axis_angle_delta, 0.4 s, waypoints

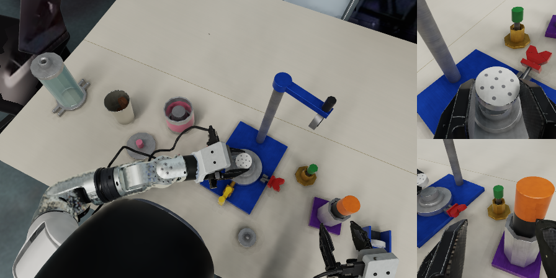R 278 -200 123, 77 58 -25, 59 -81 -8, 53. L 318 16 73, 67 -67 -32, -73 -67 -12, 34. Camera 92 -37 697, 34 21 -92, 52 -85 0

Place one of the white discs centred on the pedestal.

right position: 0.8 -1.6 -0.3; rotation: -0.65 -0.21 -0.73 4.6; gripper: 5.4
left position: 0.4 -0.2 -0.6; rotation: -0.26 0.69 0.68 7.3; gripper: 2.7
